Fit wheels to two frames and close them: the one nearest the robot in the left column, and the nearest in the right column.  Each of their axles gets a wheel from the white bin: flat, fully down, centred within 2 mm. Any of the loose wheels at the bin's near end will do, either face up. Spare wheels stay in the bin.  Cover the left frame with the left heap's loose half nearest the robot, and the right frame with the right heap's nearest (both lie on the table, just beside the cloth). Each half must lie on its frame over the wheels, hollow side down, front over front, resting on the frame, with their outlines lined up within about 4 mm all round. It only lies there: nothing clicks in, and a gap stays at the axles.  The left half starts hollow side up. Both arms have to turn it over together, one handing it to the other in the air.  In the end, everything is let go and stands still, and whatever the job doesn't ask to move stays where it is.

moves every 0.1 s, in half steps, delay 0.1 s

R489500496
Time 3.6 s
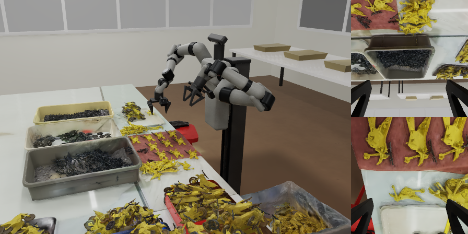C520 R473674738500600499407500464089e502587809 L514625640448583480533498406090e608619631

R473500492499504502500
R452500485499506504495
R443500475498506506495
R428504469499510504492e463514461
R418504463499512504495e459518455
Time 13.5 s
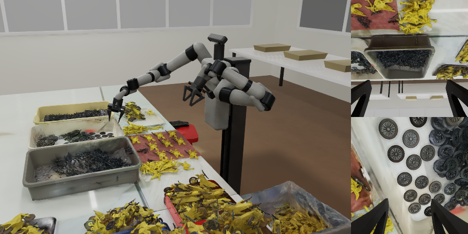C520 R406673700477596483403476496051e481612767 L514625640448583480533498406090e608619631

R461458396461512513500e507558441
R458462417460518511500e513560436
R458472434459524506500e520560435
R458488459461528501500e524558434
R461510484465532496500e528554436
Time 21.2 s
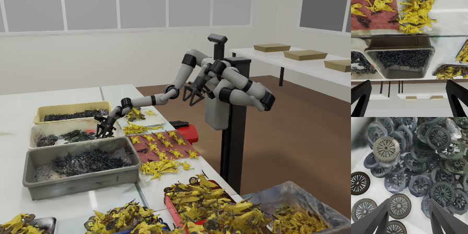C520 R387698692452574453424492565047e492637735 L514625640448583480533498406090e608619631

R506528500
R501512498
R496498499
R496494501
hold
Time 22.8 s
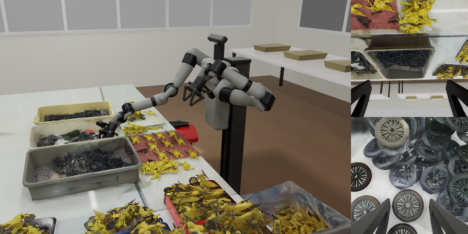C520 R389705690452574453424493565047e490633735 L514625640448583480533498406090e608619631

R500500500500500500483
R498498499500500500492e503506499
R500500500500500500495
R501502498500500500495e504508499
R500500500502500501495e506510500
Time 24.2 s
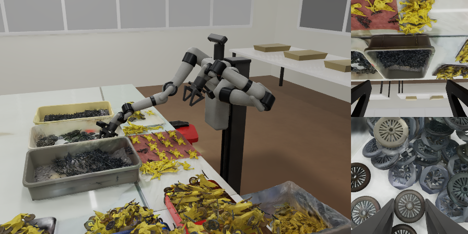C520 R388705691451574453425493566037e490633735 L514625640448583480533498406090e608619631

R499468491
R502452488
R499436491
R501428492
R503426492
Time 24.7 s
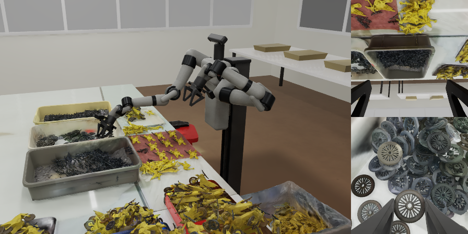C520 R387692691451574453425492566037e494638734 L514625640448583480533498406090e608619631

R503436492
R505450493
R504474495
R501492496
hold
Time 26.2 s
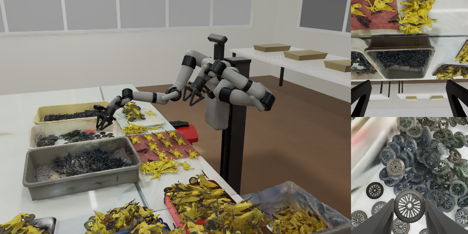C520 R387680689452573452424492565037e495640734 L514625640448583480533498406090e608619631

R491460490505496521500e501514522
R495458492508496524500e502518530
R508456477507494526500e504520536
R525458462507490528500e506522541
R546466449507486526500e508524548
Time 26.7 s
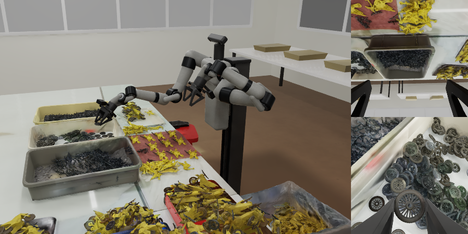C520 R389668681441564451423475559037e496643739 L514625640448583480533498406090e608619631

R572482437506480524500e510524553
R600498430505476521500e514526556
R627520432503474514500e516526561
R656540436504470506500e520524563
R679554446504468501500e521520565
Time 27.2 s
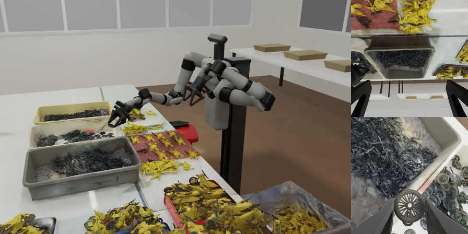C520 R416665660443555439418459539037e500649752 L514625640448583480533498406090e608619631

R699564462502468494500e524516568
R713574482503470486500e524514568
R717572507505472481500e525508567
R717562524506472477500e526506563
R705552539507476475500e525502560
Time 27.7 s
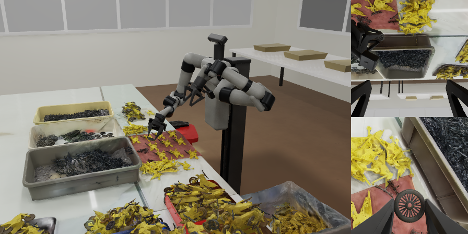C520 R472680652471561426406469511037e505653768 L514625640448583480533498406090e608619631

R690540550505480474500e522498555
R669528557507482475500e521496553
R643518557506486477500e518494543
R610508549505490481500e514494533
R579502540505492485500e510494525
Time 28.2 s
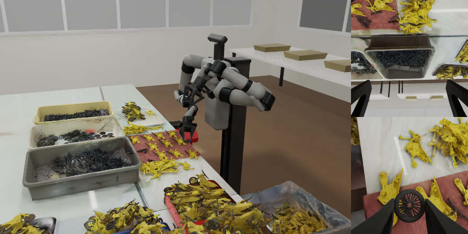C520 R518687663500568426401491492037e511652780 L514625640448583480533498406090e608619631

R542500524503498491500e505498515
R513500511e502500505
R501502504
hold
hold
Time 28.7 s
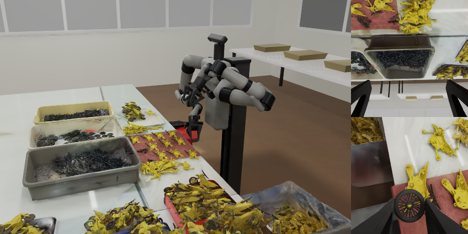C520 R526688667506569428401498489037e512652783 L514625640448583480533498406090e608619631

hold
R501512503501500503500
R504524506
R504544506505494504500
R501556509506492507500
R502546505507492505500e503504499
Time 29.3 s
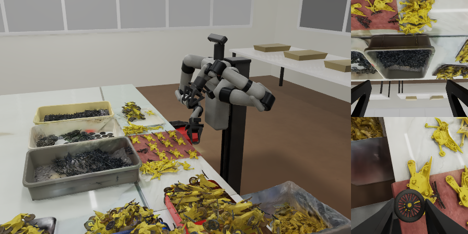C520 R527693668506570429401496488037e512652783 L514625640448583480533498406090e608619631

R500530500505494504500e506506496
R503518499
R500510500
R500502500
hold
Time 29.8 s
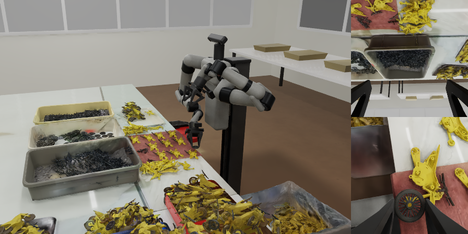C520 R528699670507573431401494484037e512652783 L514625640448583480533498406090e608619631

R500506494501496498500
R502512490503494499500
R497506490
R496498492
R497498497
R496498499
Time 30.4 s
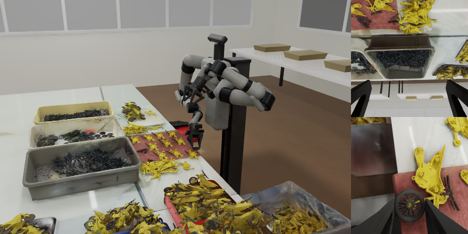C520 R528701669509573433402495481037e512652782 L514625640448583480533498406090e608619631

R496498499
R496500499
hold
hold
R494498498
R492498497497500501500
R496498499
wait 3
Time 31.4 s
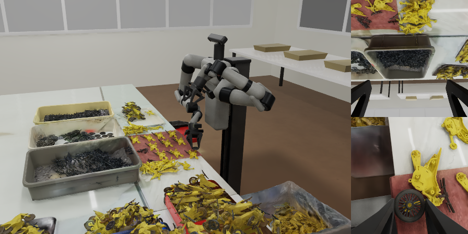C520 R527700668509572432402494481037e511652781 L514625640448583480533498406090e608619631

R501504503
R502508505499496497500
R502510505499496497500
R499514508503496499500
R500514506
R499510504502498501500
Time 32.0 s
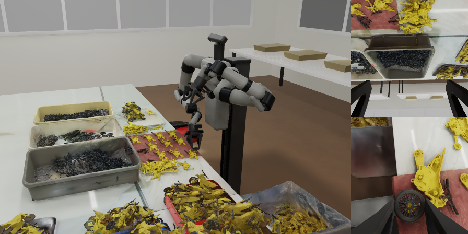C520 R528701668512572431402496479037e511651782 L514625640448583480533498406090e608619631

R499508502
R499508504
R499506504
R501506504
R501506503
R501506503
R499506504
R499504504
R501504504
R501504503
R499504502
R499504502
R499504502
R499504502
hold
R499494502
R499484502
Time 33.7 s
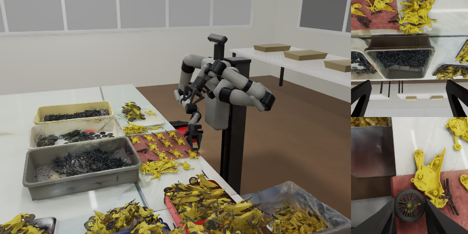C520 R528701667512571431403495478037e511651782 L514625640448583480533498406090e608619631

R499476504498506499500
R500466500494510498500
R504462495492512497500
R500464494492512497500
R500472494492508497500
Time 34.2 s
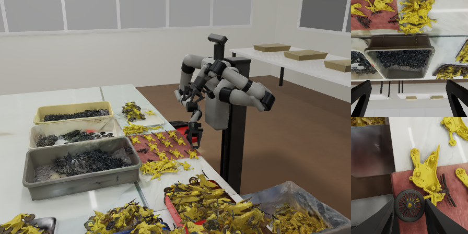C520 R527699670508572432402496483037e512651783 L514625640448583480533498406090e608619631

R499480491494504500500
R499484491
R499482491
R502482490
R499482491
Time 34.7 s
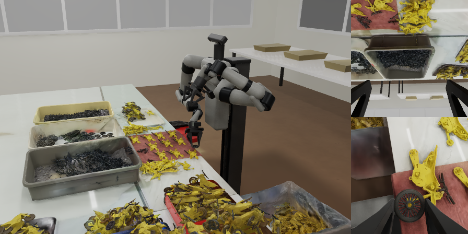C520 R527698670507572431401496485037e513652784 L514625640448583480533498406090e608619631

R501484492
R500490494
R499496496
R501496498
hold
R498502499500498500500
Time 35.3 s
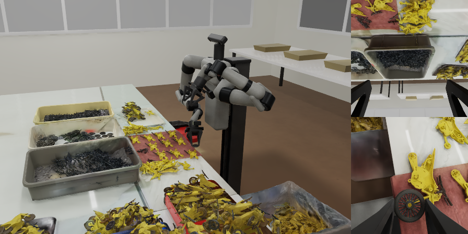C520 R527697669507571430401496486037e513652784 L514625640448583480533498406090e608619631

R498508499502496501500
R498512499502494501500
R500516500504494501500
R500510500
R501506498
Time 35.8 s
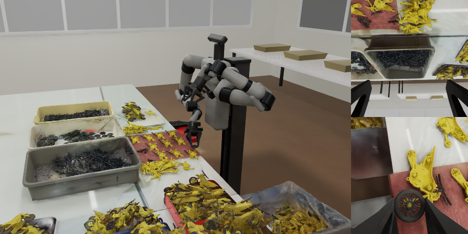C520 R526698670507572431401495484037e512651784 L514625640448583480533498406090e608619631

hold
hold
hold
hold
hold
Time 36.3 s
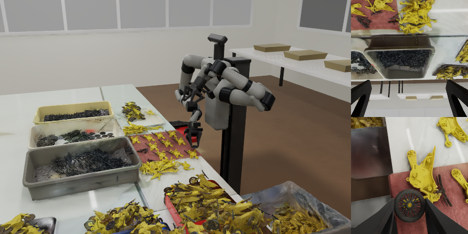C520 R526698669508572431401495484037e512651783 L514625640448583480533498406090e608619631

hold
hold
R502506501500498500500
R504512501502496501500
R504514501
R504510499502496501500
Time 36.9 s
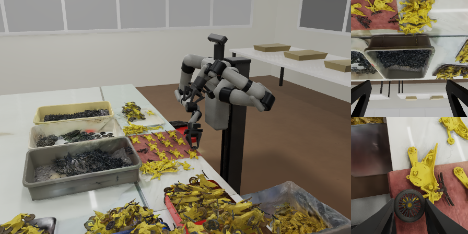C520 R526700670508573432402495482037e511651783 L514625640448583480533498406090e608619631

R504504499
R504506499
R503510499501496503500
R504510501
hold
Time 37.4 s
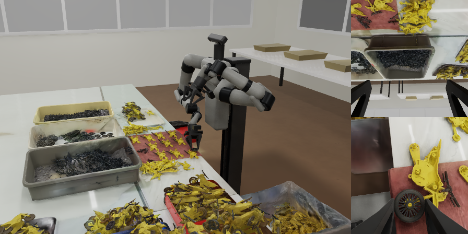C520 R527703670509574434402494480037e511651782 L514625640448583480533498406090e608619631

hold
hold
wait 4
R500500500500500500514
R500500500500500500509
hold
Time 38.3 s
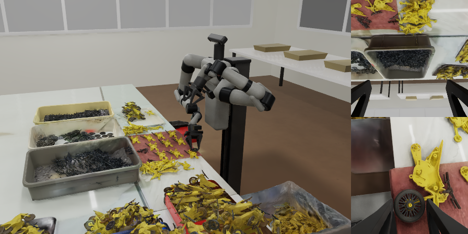C520 R527703670509574433402493479043e511651782 L514625640448583480533498406090e608619631

hold
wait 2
R500486500
R500472500
R498458499
R500454500
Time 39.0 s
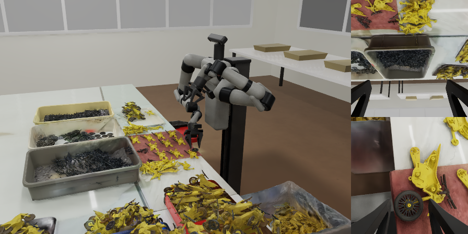C520 R527699669509574433402493479046e510650782 L514625640448583480533498406090e608619631

R500472500
R498490499
hold
hold
R491500497e501502498
R463498484498504506500e496502492
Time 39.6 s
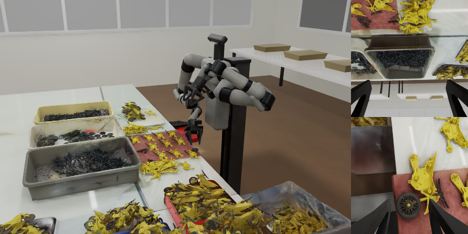C520 R527695669510574433403493479046e509650781 L514625640448583480533498406090e608619631

R427494467493508512500e491502484
R387492452492510521500e487502476
R356482445490510526500e484502469
R328466441490514528500e480502463
R304456447491516531500e478500456
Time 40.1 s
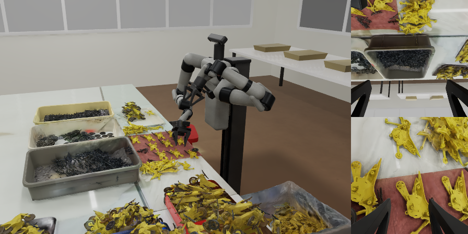C520 R501693660492570429403477488046e506650776 L514625640448583480533498406090e608619631

R287440454492518533500e475498451
R278430472495520532500e474494448
R275420492496522528500e475492446
R277418516500524523500e475488446
R290422538502526518500e476484444
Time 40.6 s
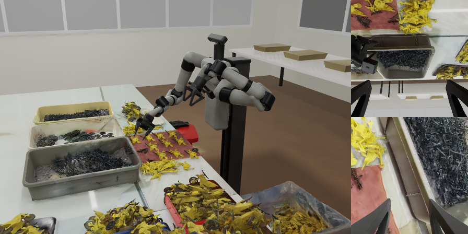C520 R443676654460560431413450507046e500649764 L514625640448583480533498406090e608619631

R306432559505526510500e478482445
R328448575508526503500e479480446
R353466589508526495500e481480446
R382486589509522488500e486478452
R410506589507520481500e487478455
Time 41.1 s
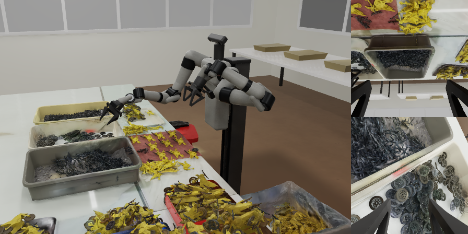C520 R396663674441562448420445524046e495645751 L514625640448583480533498406090e608619631

R438524582506516477500e490480458
R461536571505512474500e492482463
R480544554503510474500e495482466
R494544540501508475500e496484471
R505538527499504478500e497488478
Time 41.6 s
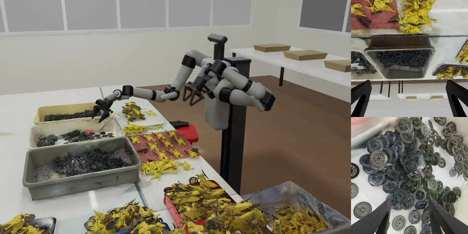C520 R382670695448576460415460534046e492640742 L514625640448583480533498406090e608619631

R509528516500500483500e499492485
R505518508500500489500e500494489
R504508501e499496496
hold
hold
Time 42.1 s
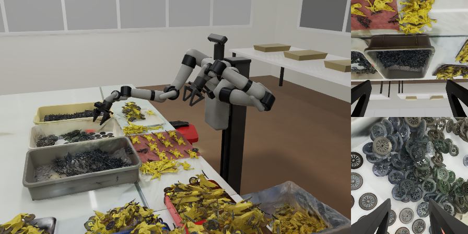C520 R383675698455580461412468535046e492638739 L514625640448583480533498406090e608619631

hold
hold
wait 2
R500512500500500500508
R499524502500500500508
R499544502500500500523
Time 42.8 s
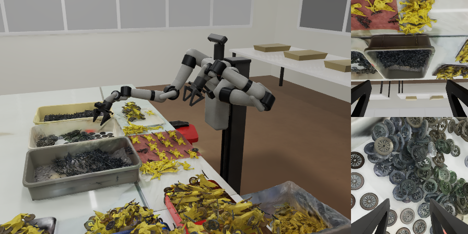C520 R383676698456581461412469535050e492638739 L514625640448583480533498406090e608619631

R499556504500500500520
R502568501500500500527
R504572501500502500518
R504562501500502500511
R504548499
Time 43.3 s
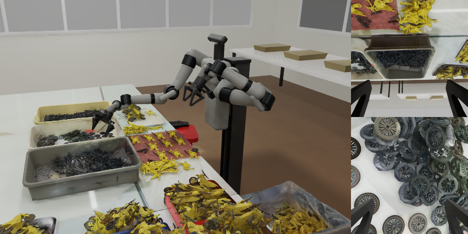C520 R384693699457582461411470534087e492638739 L514625640448583480533498406090e608619631

R501528498
R500518500
R498506499
hold
R496496499
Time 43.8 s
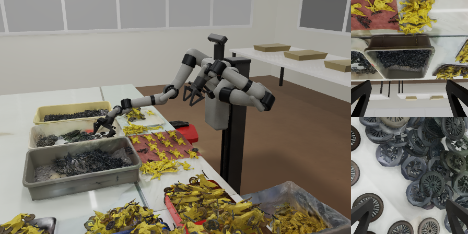C520 R385699700457582461411470534088e491637739 L514625640448583480533498406090e608619631

R496496499
R496498499
hold
hold
hold
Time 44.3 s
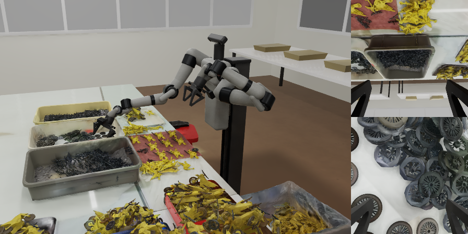C520 R385699699456581461411469535088e491637739 L514625640448583480533498406090e608619631

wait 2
R502508501
R502516501
R506520502
R506516502
R506516502
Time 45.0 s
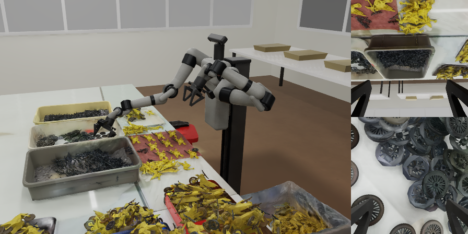C520 R385701699456581461412469535088e490636739 L514625640448583480533498406090e608619631

R508520503
R509520505
R511518506
R509518505500502500500
R507518505497504501500
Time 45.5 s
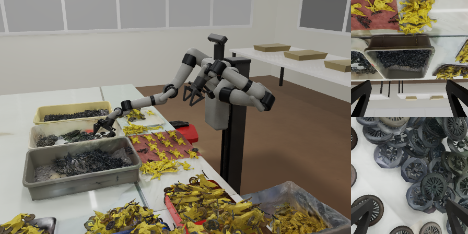C520 R385701699454580460412467535088e491636739 L514625640448583480533498406090e608619631

R505518504497508503500
R505518504495510502500
R504518501492514505500
R501516503491518507500
R502516501491518507500
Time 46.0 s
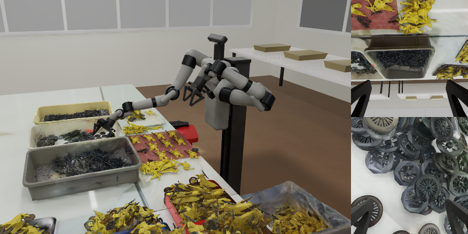C520 R383701699445574460418463544088e493639738 L514625640448583480533498406090e608619631

R502516501489516507500
R500516500491516507500
R501518503493516506500
R504516499495510502500
R506516500496508501500
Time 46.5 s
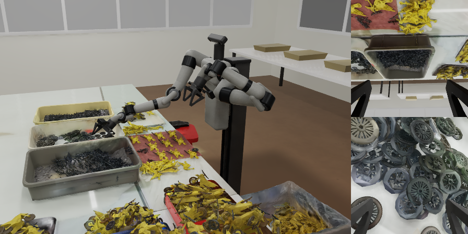C520 R381700698433565463429461559088e495640735 L514625640448583480533498406090e608619631

R502500501
R501484498
R499474496499500496500
R497466490498500495500
R508480484494502487488
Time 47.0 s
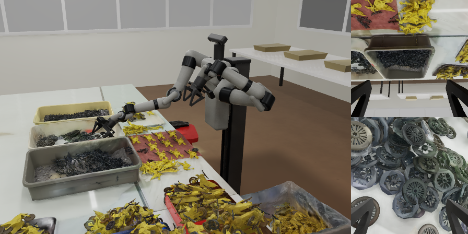C520 R380697698432564464431463563088e496641733 L514625640448583480533498406090e608619631

R517494483492504482488
R523502479489506477479
R526500475486510474486
R522496476486508474483
R522498474487506476490
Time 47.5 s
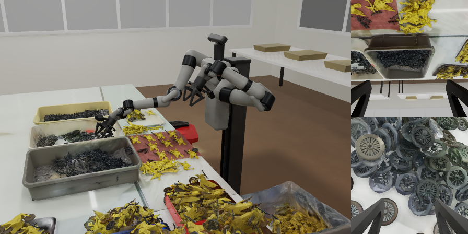C520 R384696694442573463431481570059e496638730 L514625640448583480533498406090e608619631

R516510485493504485492
R514522490495502492500
R511532498
R507534505
R504520506
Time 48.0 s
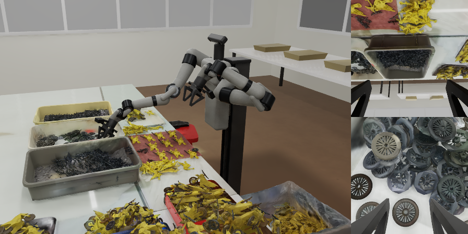C520 R389700689449576459431493572049e494634728 L514625640448583480533498406090e608619631

R496502511
R495498515
R498502512
R497502509
R500504506
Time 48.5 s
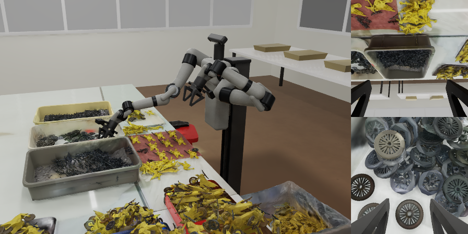C520 R389701689449575459431493572049e494634728 L514625640448583480533498406090e608619631

R500502506
R499500504
hold
hold
hold
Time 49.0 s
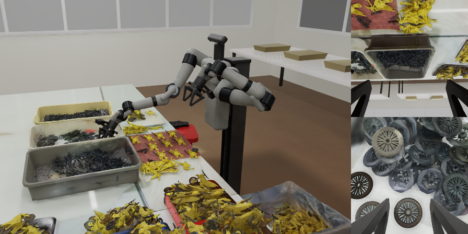C520 R389702690449576459431493572049e494634729 L514625640448583480533498406090e608619631

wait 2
R502506501
R503512503
R503514503501500498500
R505516504e488490509
R501506503
R497502501
